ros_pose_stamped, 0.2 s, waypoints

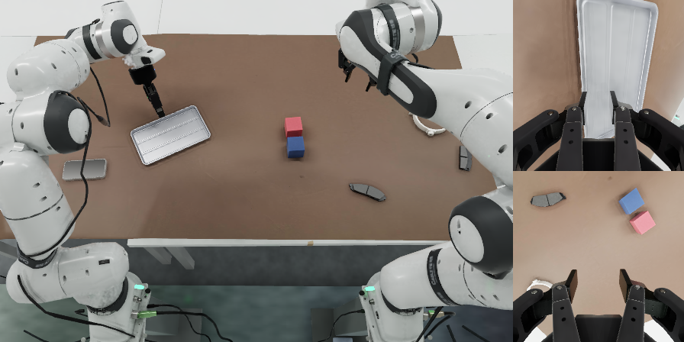R 479 -277 296, 0 0 -100, 52 85 0, 56. L 555 314 48, -49 -24 -84, -75 -39 54, 30. Camera -154 -19 1092, 43 1 -90, 0 -100 -1
right_pose: {position: {x: 0.4794, y: -0.2768, z: 0.2960}, orientation: {x: -0.271, y: -0.963, z: 0.000, w: 0.002}}
right_gripper: {position: 0.0558}
left_pose: {position: {x: 0.5549, y: 0.3136, z: 0.0482}, orientation: {x: 0.819, y: -0.499, z: -0.151, w: 0.238}}
left_gripper: {position: 0.0302}

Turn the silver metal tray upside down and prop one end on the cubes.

right_pose: {position: {x: 0.4800, y: -0.2768, z: 0.2966}, orientation: {x: -0.270, y: -0.963, z: 0.000, w: 0.001}}
right_gripper: {position: 0.0561}
left_pose: {position: {x: 0.5559, y: 0.3138, z: 0.0390}, orientation: {x: 0.820, y: -0.501, z: -0.148, w: 0.235}}
left_gripper: {position: 0.0296}
